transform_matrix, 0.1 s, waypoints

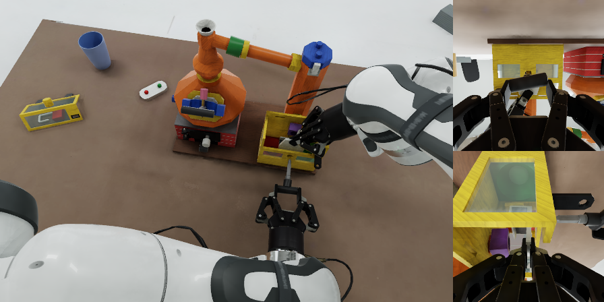R 522 -103 131, 0 56 -83, -100 -1 -1, 6. L 404 -103 89, 97 2 -25, -2 100 0, 54. Camera 140 4 763, 45 8 -89, 19 -98 1
right matrix: 0.010 -1.000 0.005 0.522 -0.826 -0.005 0.564 -0.103 -0.564 -0.009 -0.826 0.131; gripper: 0.006
left matrix: -0.248 -0.021 0.969 0.404 -0.003 1.000 0.021 -0.103 -0.969 0.002 -0.248 0.089; gripper: 0.054

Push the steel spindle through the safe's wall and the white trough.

right matrix: 0.013 -1.000 0.005 0.522 -0.823 -0.008 0.567 -0.104 -0.567 -0.011 -0.823 0.131; gripper: 0.000
left matrix: -0.249 -0.023 0.968 0.415 0.001 1.000 0.024 -0.104 -0.969 0.007 -0.248 0.086; gripper: 0.014
